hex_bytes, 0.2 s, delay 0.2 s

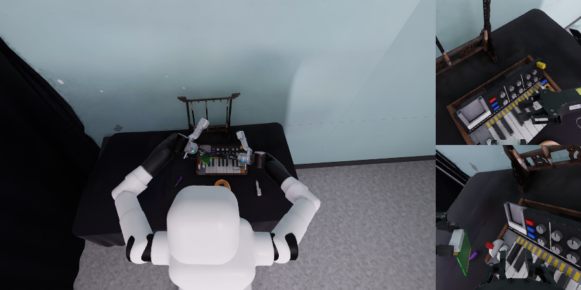R 3 1138 710, -80 44 41, 60 62 50, 29. L -77 1068 686, 41 83 37, 79 -13 -59, 36. Camera 1257, -1 82 57, 100 1 0

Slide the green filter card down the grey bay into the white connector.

7F18008028007F77FA9488CA7BD84E89D8587DEFFF
